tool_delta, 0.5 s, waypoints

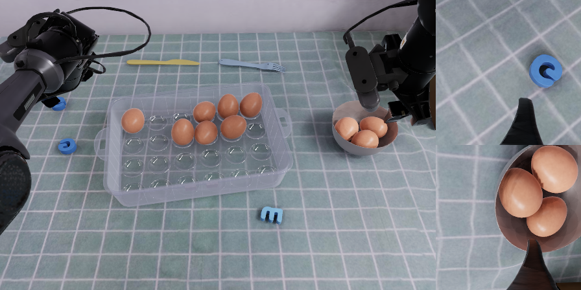R 268 420 409, 6 96 27, -12 -26 96, 52. L -316 472 504, -47 80 38, 59 -4 81, 55. Camera 543, -1 79 61, 100 2 0

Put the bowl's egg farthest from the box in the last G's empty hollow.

R501490519512501579499 L500500500500500500499
